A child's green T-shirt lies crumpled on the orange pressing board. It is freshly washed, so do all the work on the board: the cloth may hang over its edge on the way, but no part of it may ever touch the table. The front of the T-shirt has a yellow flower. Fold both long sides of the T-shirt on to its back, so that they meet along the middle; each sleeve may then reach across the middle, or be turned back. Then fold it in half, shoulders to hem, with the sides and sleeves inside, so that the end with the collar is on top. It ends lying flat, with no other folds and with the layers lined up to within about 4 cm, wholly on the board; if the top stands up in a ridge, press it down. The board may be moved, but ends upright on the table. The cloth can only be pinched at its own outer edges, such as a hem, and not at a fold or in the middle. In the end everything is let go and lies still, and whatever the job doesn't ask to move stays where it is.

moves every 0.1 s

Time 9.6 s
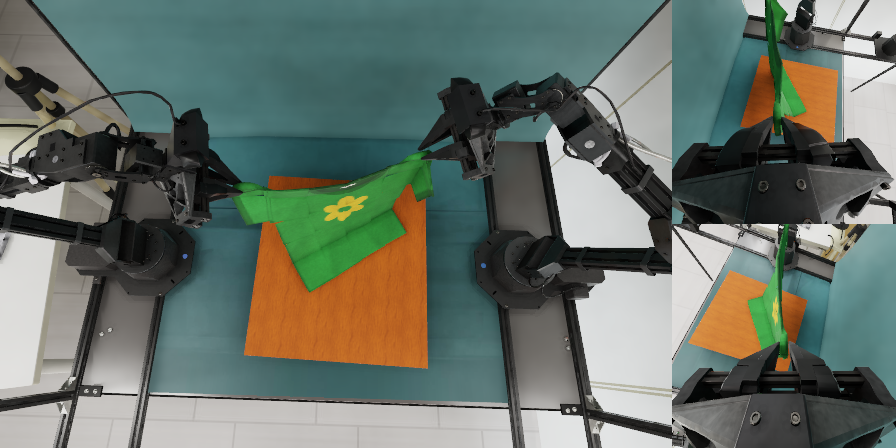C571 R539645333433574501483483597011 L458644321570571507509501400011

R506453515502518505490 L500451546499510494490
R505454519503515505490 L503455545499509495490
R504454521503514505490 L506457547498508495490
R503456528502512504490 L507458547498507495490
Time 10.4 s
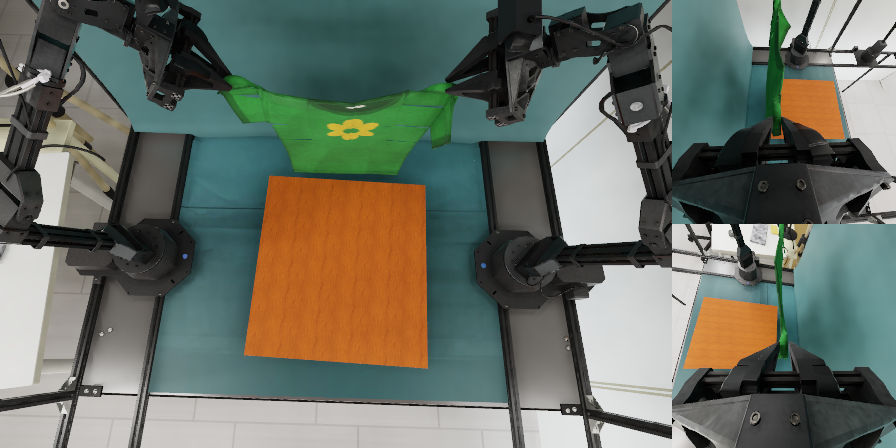C571 R542619347431569520507479598011 L459619351575566496494500400011

R499472533501507503490 L506475537500504496490
R499476531501505503490 L505479533500503496490
R499480530501504502490 L505483530500502497490
R499484527501503502490 L504487525500501497490
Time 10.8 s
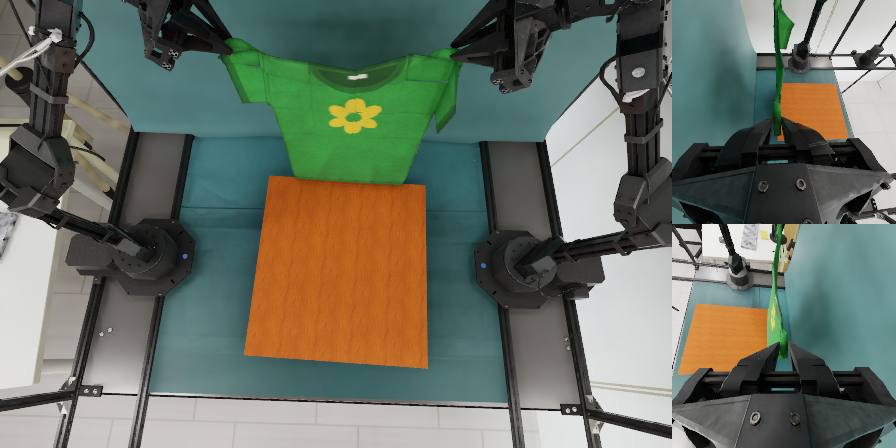C571 R542611355431568523511478597011 L460613362576565494492500400011

R499487525501503502490 L503490521500501497490
R499490521 L502492516
R499493518 L503494514
R499496513 L502495509
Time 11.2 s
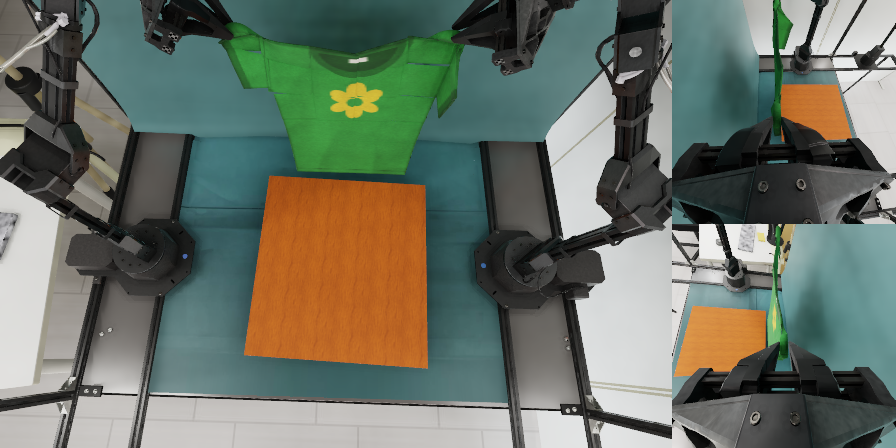C571 R542608360430568524512478597011 L460611366577564494491501400011

R499497510 L502497505
R499498508 L502498504
R499499508 L502497503
R499499507 L502497504
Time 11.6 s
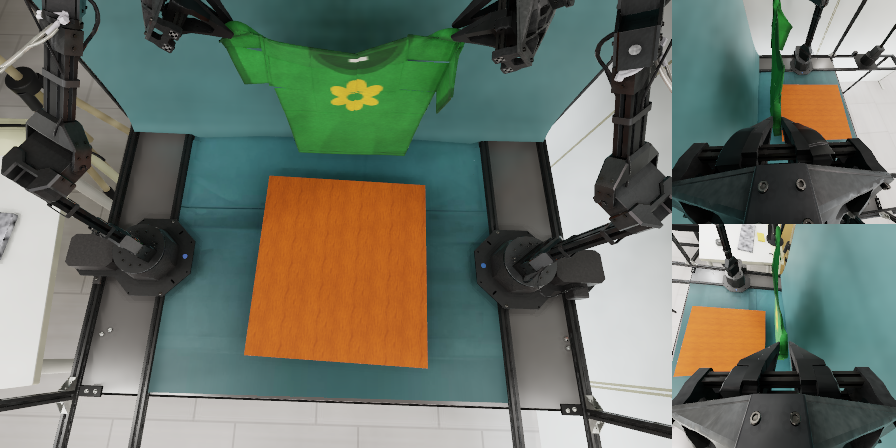C571 R542608360430568524512478597011 L461611367577564494491501400011

R499499508 L502497504
R499499507 L501498503
R500499504 L501499502
R500499502
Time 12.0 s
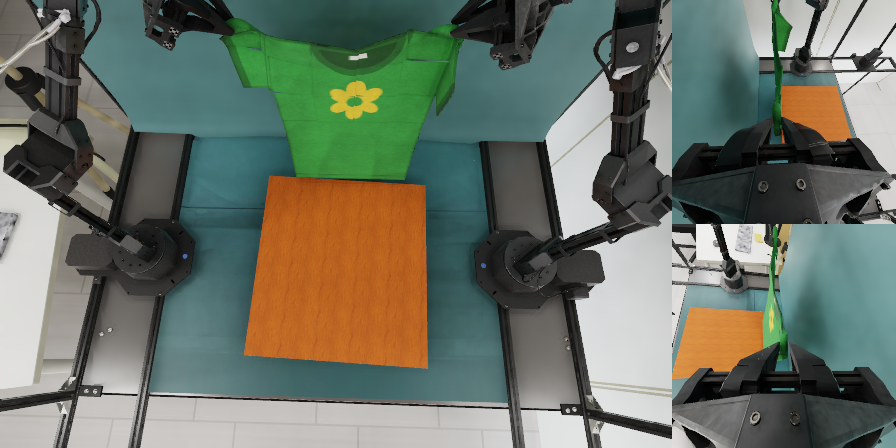C571 R542608362430567525513478597011 L461610367578563493491500400011

hold
hold
hold
hold
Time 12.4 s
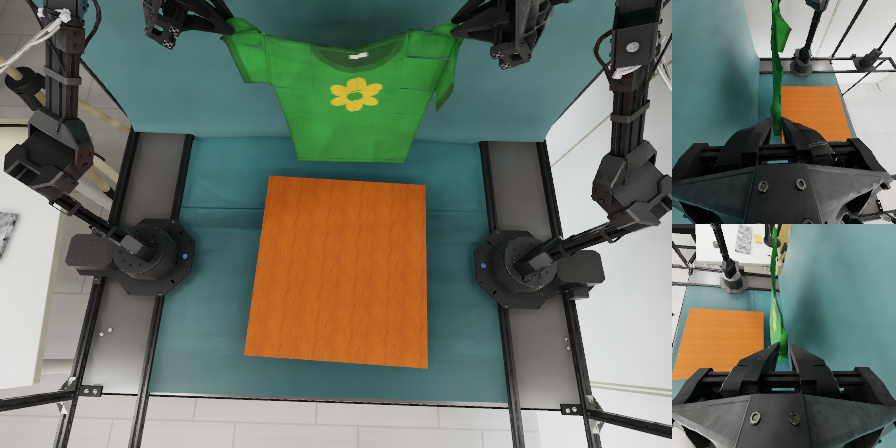C571 R542608362430567525514478597011 L461610367578563493491500400011

hold
hold
hold
hold
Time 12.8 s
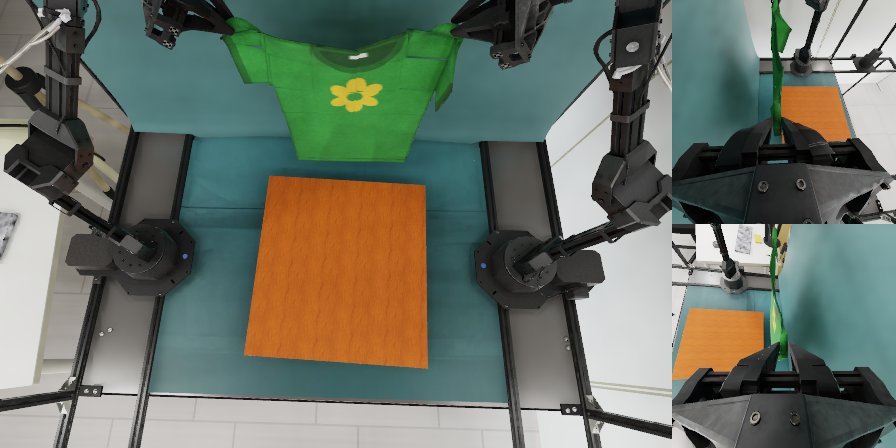C571 R542608362430567525514478597011 L461610367578563493491500400011

hold
hold
hold
hold
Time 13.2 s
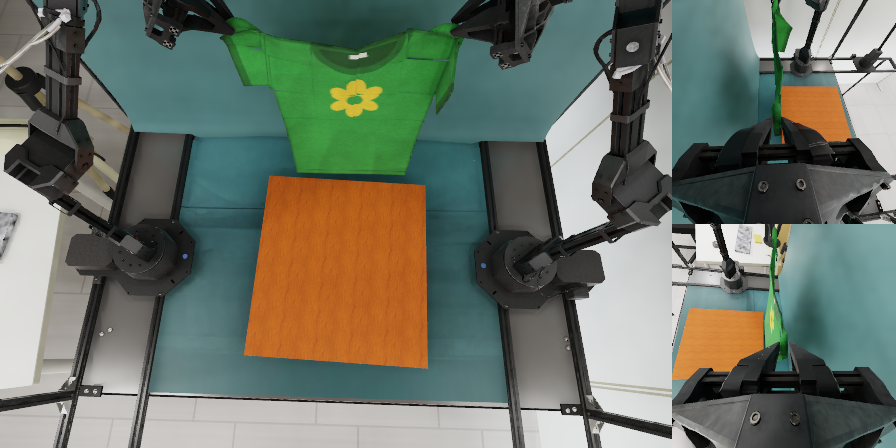C571 R542608362430567525514478597011 L461610367578563493491500400011

hold
hold
hold
hold
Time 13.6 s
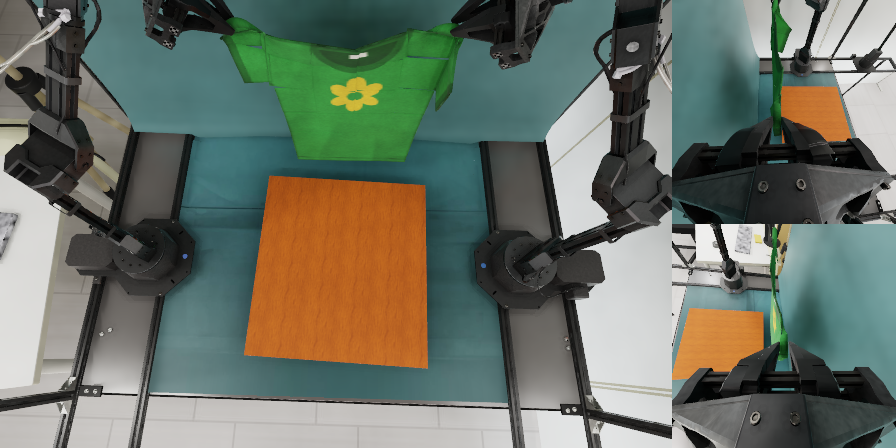C571 R542608362430567525514478597011 L461610367578563493491500400011

hold
hold
hold
hold
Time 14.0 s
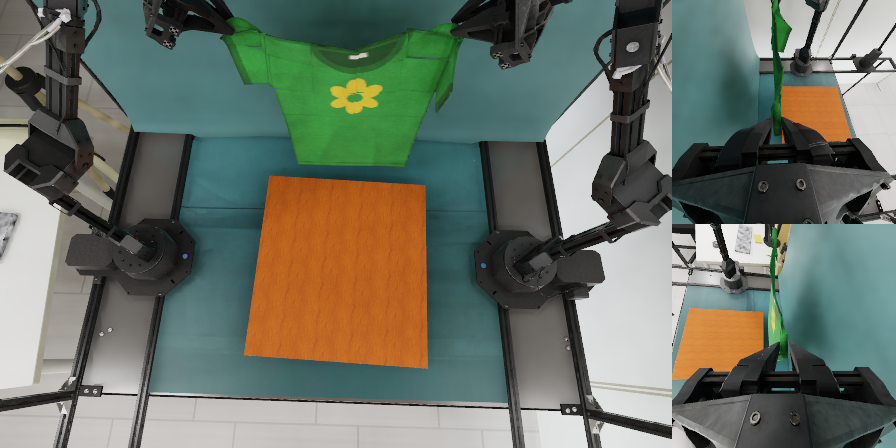C571 R542608362430567525514478597011 L461610367578563493491500400011

hold
hold
hold
hold
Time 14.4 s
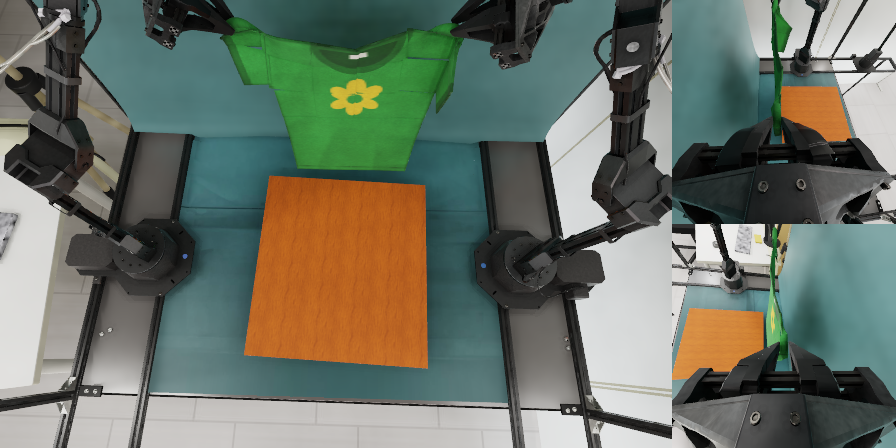C571 R542608362430567525514478597011 L461610367578563493491500400011

hold
hold
hold
hold
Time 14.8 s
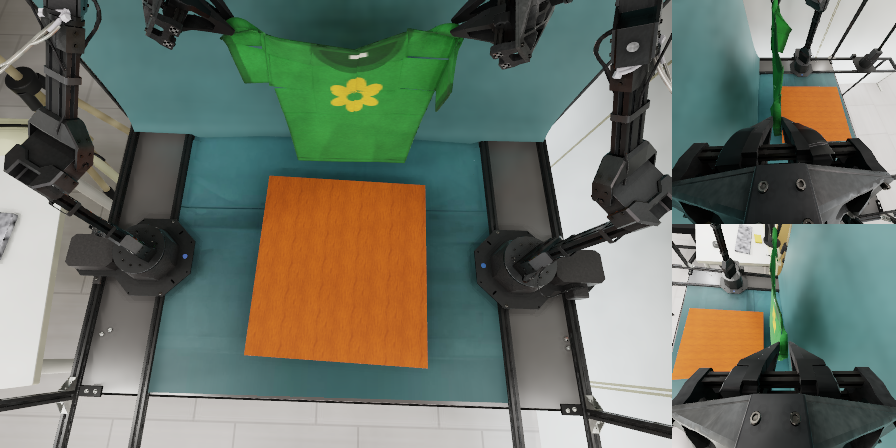C571 R542608362430567525514478597011 L461610367578563493491500400011

hold
hold
hold
hold
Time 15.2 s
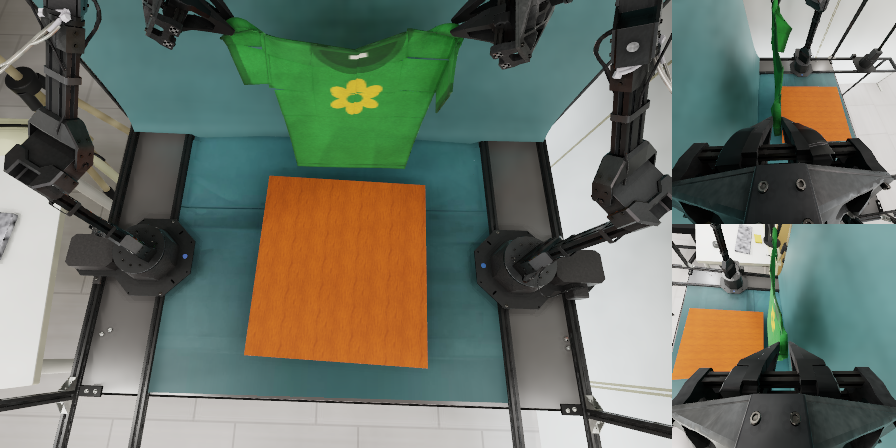C571 R542608362430567525514478597011 L461610367578563493491500400011

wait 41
R500504500 L501505500
R500508500 L501508500
R501515498 L499515497
R502518495 L498517493
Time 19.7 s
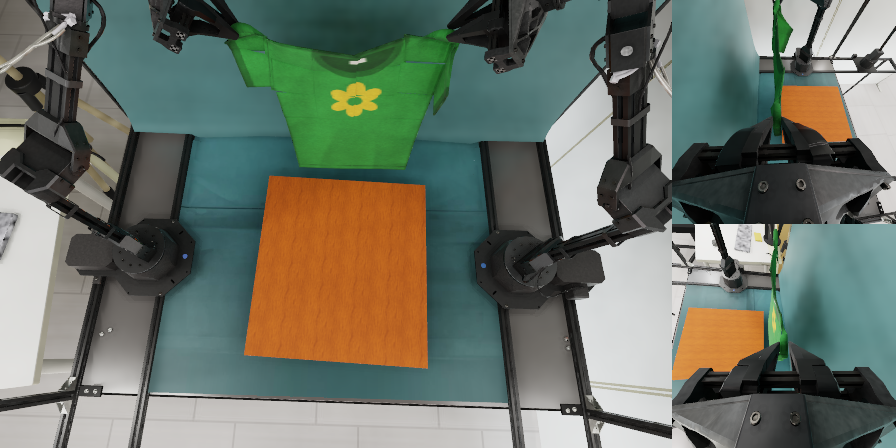C571 R542612362430567525514478597010 L462614368578563493492499400011

R502521488 L497519486
R501523482500499499491 L498521480
R499519471 L498518470501502501490
R499515463500497499491 L499514462501503502490
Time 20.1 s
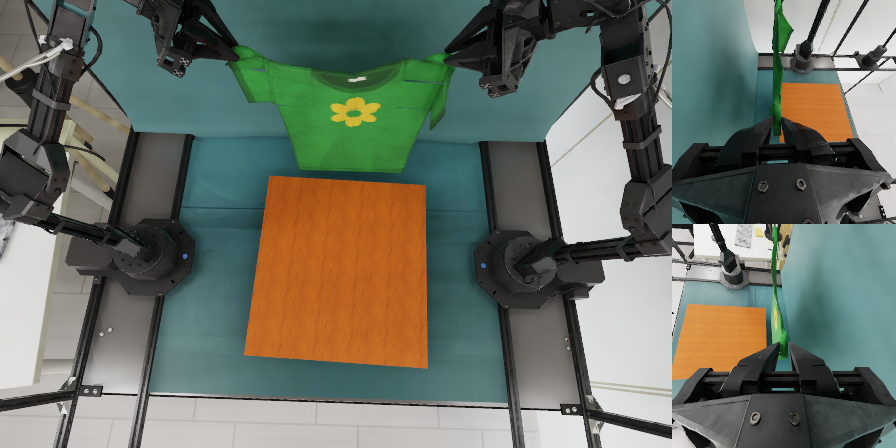C571 R542619357431568525514478597010 L460621363577563494492499400011

R499509456499497499491 L499508454501504502490
R499505451499497499491 L499504450502504502490
R498506449499496498491 L499504448501504502490
R498507449499496497491 L499507447501504503490
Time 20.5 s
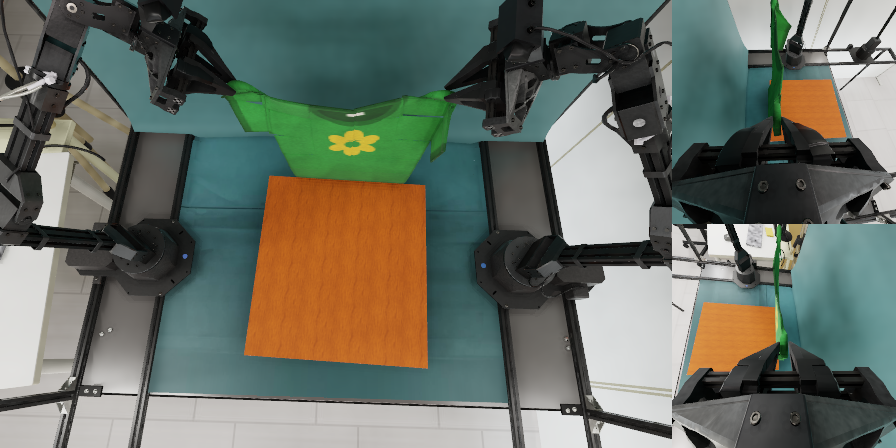C571 R541620340431569522511480597010 L460623347576565492489501401011

R499512450498497497491 L499512448501504504490
R500516450499497497491 L500515448501504504490
R501524450499496497491 L500523449501504504490
R501530449498495496491 L500530449501505504490
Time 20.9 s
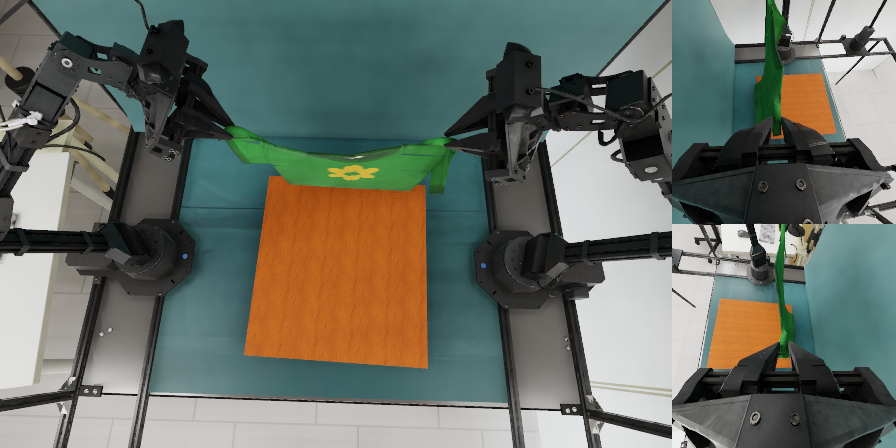C571 R541626322432571517507483598010 L460628329573568490485502401011

R501540450498495496491 L501539450502505505490
R501546450498495496491 L502545451502505505490
R501551451499495496491 L502550451502506506490
R502554451499495495491 L502554452502506506490
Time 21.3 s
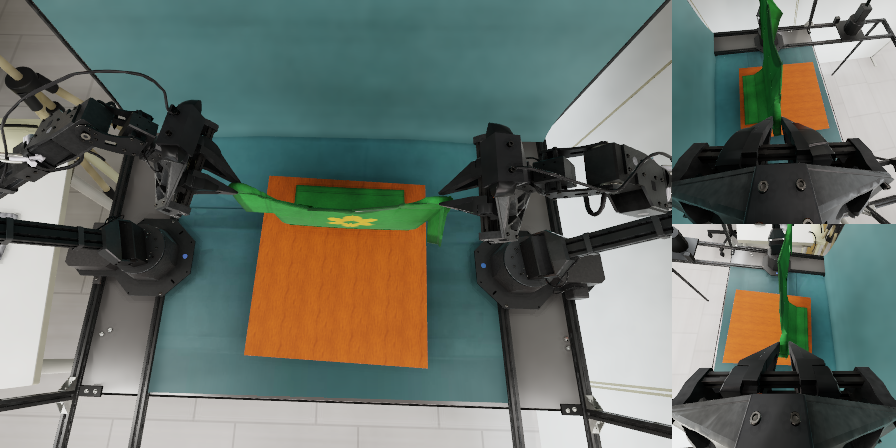C571 R541641304434575510502488599010 L460643311568572487480502402011

R501556451499495495491 L502556452502506506490
R502557451499494495491 L502557452502506505490
R502557452499494496491 L503557453503506505490
R502559453499495496491 L502557454503506505490
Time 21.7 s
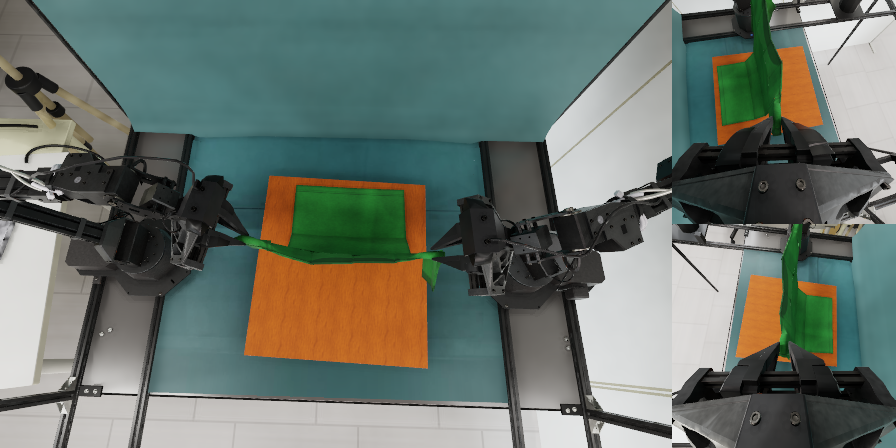C571 R542660286437578503497493600010 L460661295563576484474501403011

R502559454499494496491 L502557454503507506490
R501561454499494495491 L502559455503507507490
R499560455499494495491 L501559456504507507490
R497559455499493495491 L500559457504507506490
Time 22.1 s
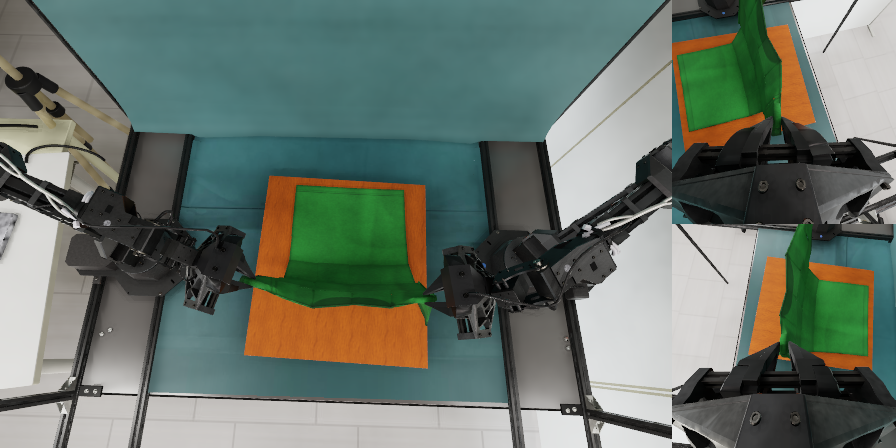C571 R542680270442581496491499600010 L460680279557580481468500405011

R494556459499494495491 L496555460503507505490
R491554462499495496491 L493552462503507505490
R488550466500496497491 L489549467503505504490
R487547470501496498491 L486546470503504503490
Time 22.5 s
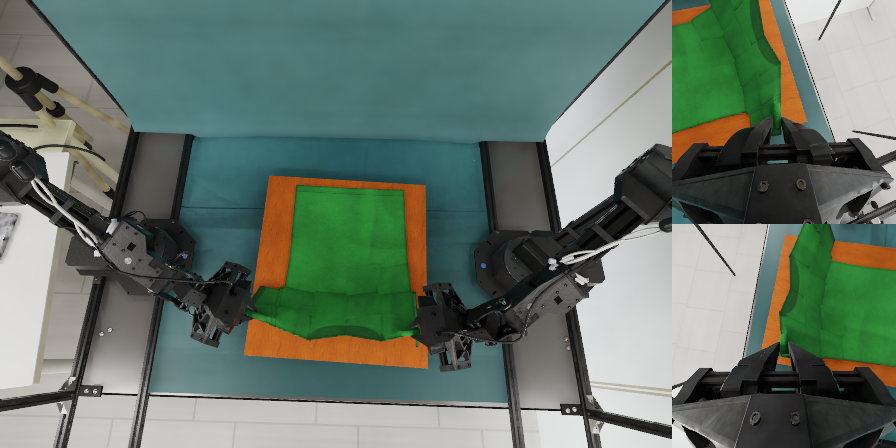C571 R537697257445583491488503599010 L458696267552583480464499407011

R486543475502497499491 L485543474503504501490
R486541477502497500491 L485540477503504500490
R487537480502497500491 L486537480503504500490
R489534481502497500491 L487535482503503500490
